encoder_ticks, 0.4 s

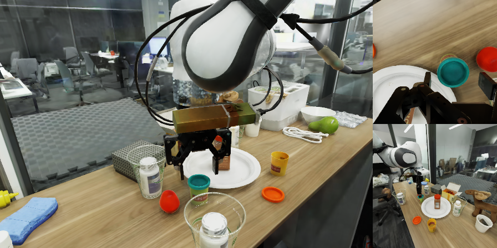R joints 11 23 -1 -118 -1 141 46, 584 94 74, -1 -1 -100, 58 81 -1, 69. Camera 298 433 368, 64 -68 -37, -74 -67 -4
2170,2314,2031,706,2032,3651,2566,69

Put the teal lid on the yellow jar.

2168,2345,2033,704,2035,3685,2564,69
